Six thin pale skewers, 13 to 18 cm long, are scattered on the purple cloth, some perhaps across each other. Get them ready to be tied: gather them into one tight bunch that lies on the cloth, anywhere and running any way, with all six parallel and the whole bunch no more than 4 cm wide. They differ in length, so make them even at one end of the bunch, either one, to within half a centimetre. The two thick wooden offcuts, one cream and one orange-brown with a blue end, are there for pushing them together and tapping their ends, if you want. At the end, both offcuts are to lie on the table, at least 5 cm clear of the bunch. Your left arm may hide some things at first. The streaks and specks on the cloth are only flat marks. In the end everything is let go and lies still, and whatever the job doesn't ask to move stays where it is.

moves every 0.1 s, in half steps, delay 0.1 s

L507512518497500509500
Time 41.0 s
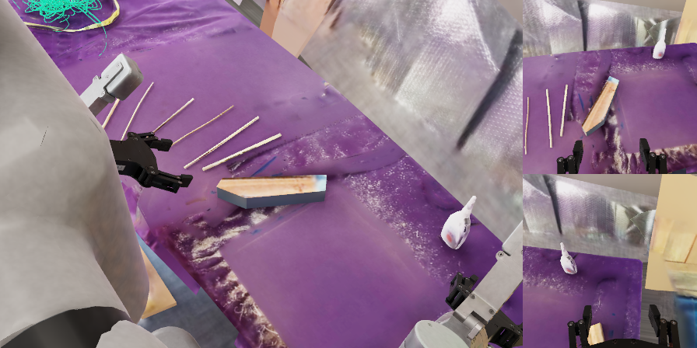C552 R573686342557559558570502429071e473646254 L469687399575557535545496411070e353619350

L514524537492500517500
L524526558492498520494
L527528563492498520494
L529530565490498521488
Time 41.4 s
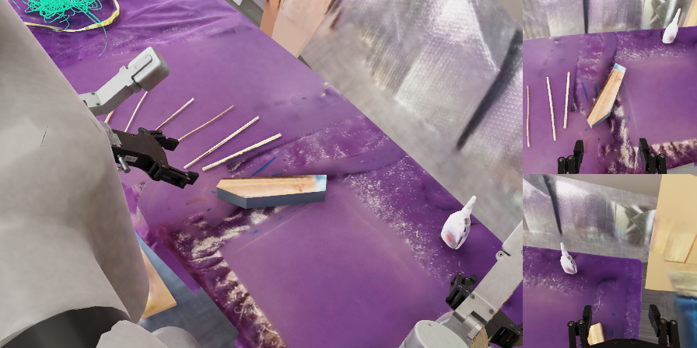C552 R573686342557559558570502429071e473646254 L471694407564570531547495412065e359628356

L529530565492500523488
L532530565493500521488
L530534563490498521488
L529536559490498521488
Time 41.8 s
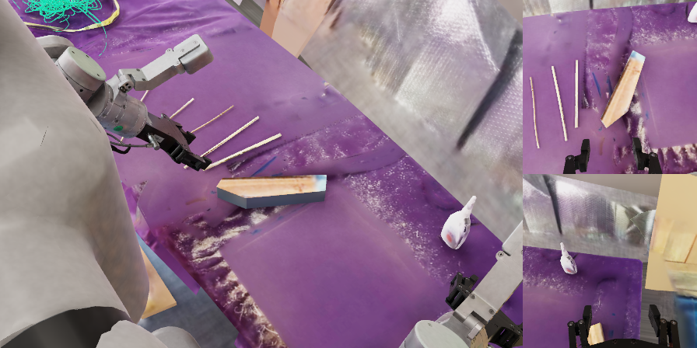C552 R573686342557559558570502429071e473646254 L475703418551583524548496412049e372639368

L529536559490498521488
L527540558489500523488
L529542556489500523491e575514580
L526542556490498524495
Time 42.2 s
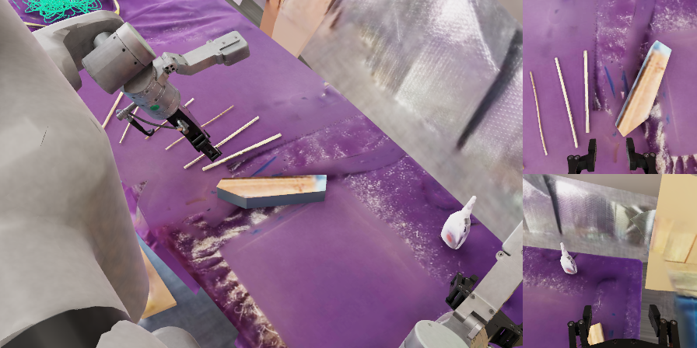C552 R573686342557559558570502429071e473646254 L479710427538591518549497413035e385645379

L520540551492498523500
L510524541499502516500
L507522532499502513500
L509524525496500513500
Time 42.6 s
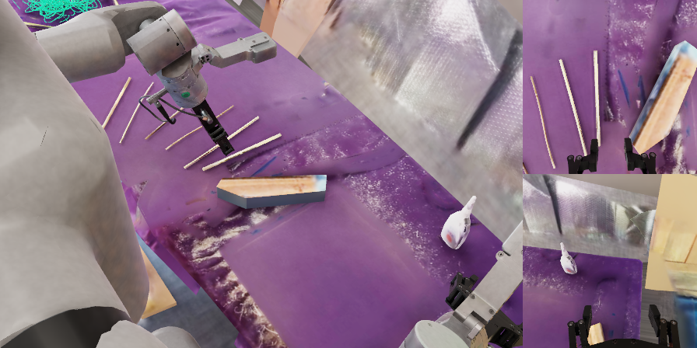C552 R573686342557559558570502429071e473646254 L482718435526596513550498414032e395643395

L507520527497500511500
L506514523497500509500
L504514516496500507500
L501508513
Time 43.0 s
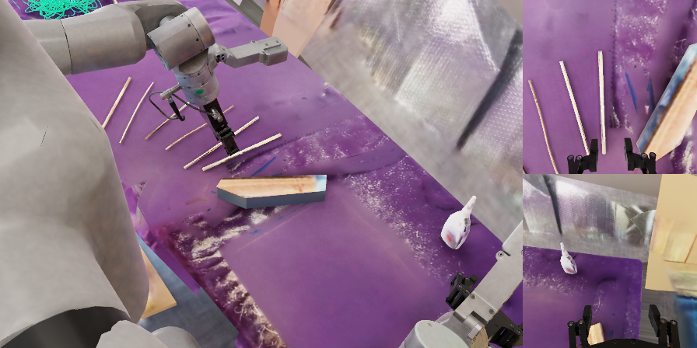C552 R573686342557559558570502429071e473646254 L483722439518598510550499414032e402640402

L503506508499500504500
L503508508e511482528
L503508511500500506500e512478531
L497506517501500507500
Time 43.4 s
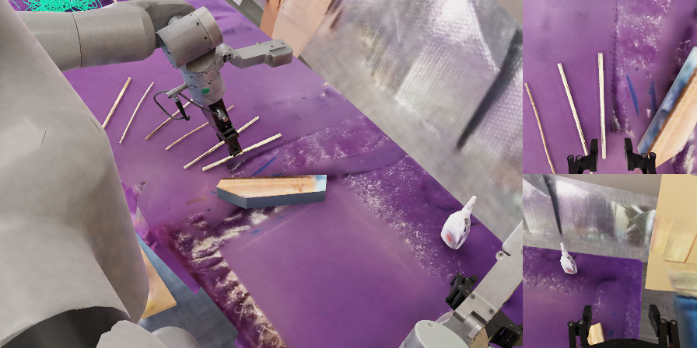C552 R573686342557559558570502429071e473646254 L484724439517598508551498414032e404638405

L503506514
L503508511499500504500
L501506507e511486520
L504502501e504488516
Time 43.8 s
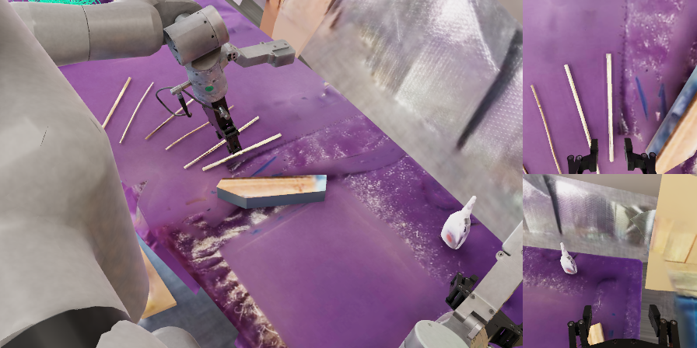C552 R573686342557559558570502429071e473646254 L485725441513599507551499414032e407636408

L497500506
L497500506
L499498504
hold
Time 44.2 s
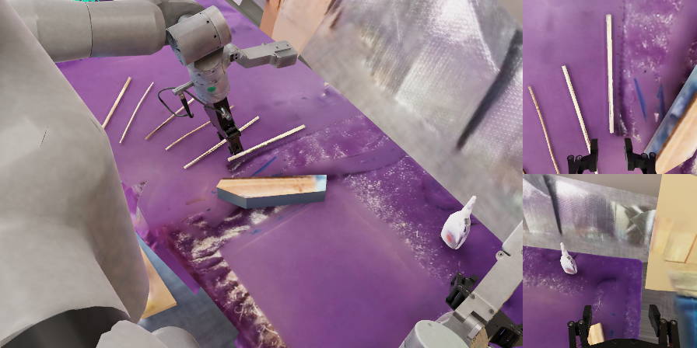C552 R573686342557559558570502429071e473646254 L484725441513599507550500414032e407635410

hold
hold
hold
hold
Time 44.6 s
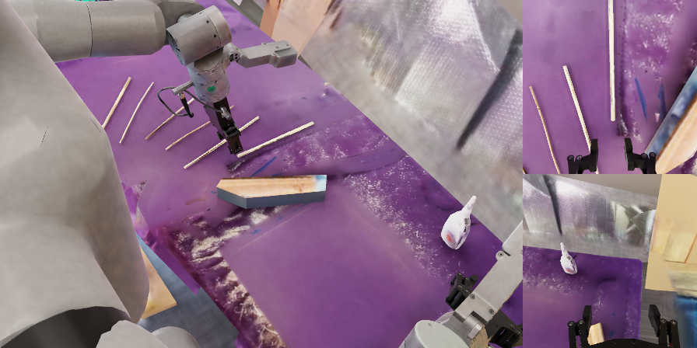C552 R573686342557559558570502429071e473646254 L484725441513599508551500414032e408635410

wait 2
L517504508503500494494
L534508517506500491494
L544512524507500490490
L552512524507500487493e531490514
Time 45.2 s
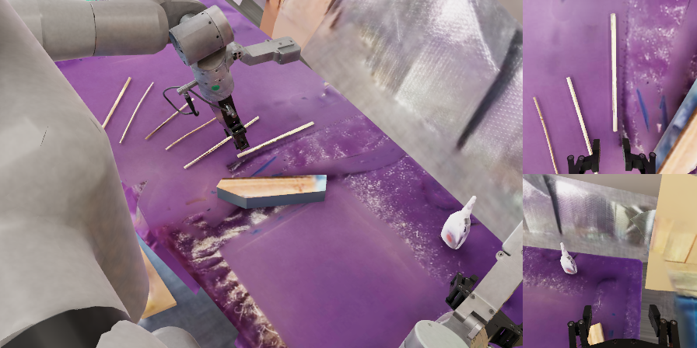C552 R573686342557559558570502429071e473646254 L490726445518598511551500414025e410634411

L552514524507500487490e533488513
L550516527507502487493
L550518527507500487500
L551520522507500490500
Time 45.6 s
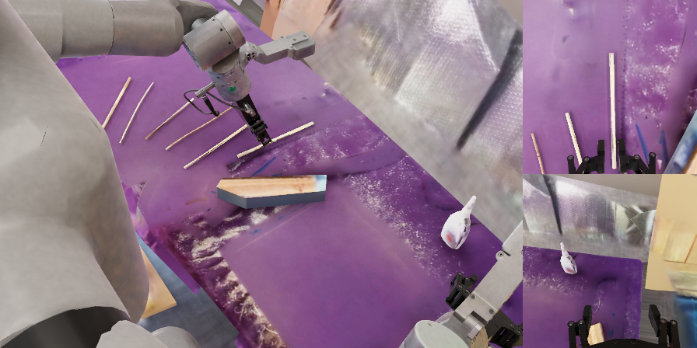C552 R573686342557559558570502429071e473646254 L500729451528595516551500414015e417633412

L543524517
L534528511
L518524507
L507520501
